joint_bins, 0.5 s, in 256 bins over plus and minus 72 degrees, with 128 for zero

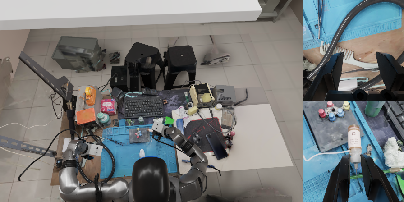R joints -45 -32 34 -4 18 52 35, 305 -34 58, 29 57 -77, 90 -43 2, 14. L joints -82 106 -94 11 -19 -26 -68, 198 314 122, -4 -16 -99, -98 21 1, 47. Camera 34 -2 1045, 44 -2 -90, -7 -100 -2

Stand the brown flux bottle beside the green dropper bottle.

98 124 162 130 109 120 142 0 128 128 128 128 128 128 128 147
